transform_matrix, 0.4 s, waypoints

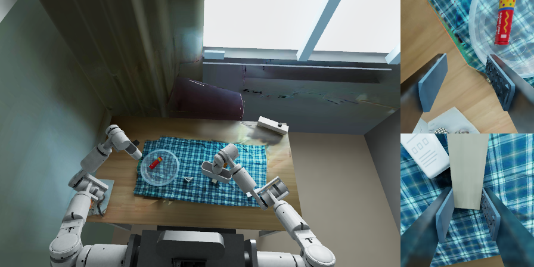R 416 -98 26, 1 0 -100, -35 -94 0, 28. L 512 354 133, 8 -6 -99, -63 -77 -1, 41. Camera 22 -21 1288, 49 1 -87, 4 -100 1
right matrix: 0.935 -0.354 0.006 0.416 -0.354 -0.935 -0.002 -0.098 0.006 0.000 -1.000 0.026; gripper: 0.028
left matrix: 0.769 -0.634 0.081 0.512 -0.631 -0.774 -0.059 0.354 0.100 -0.006 -0.995 0.133; gripper: 0.041

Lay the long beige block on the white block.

right matrix: 0.854 -0.519 -0.031 0.403 -0.519 -0.854 0.029 -0.142 -0.041 -0.009 -0.999 0.065; gripper: 0.000
left matrix: 0.770 -0.633 0.081 0.512 -0.631 -0.774 -0.059 0.354 0.100 -0.006 -0.995 0.133
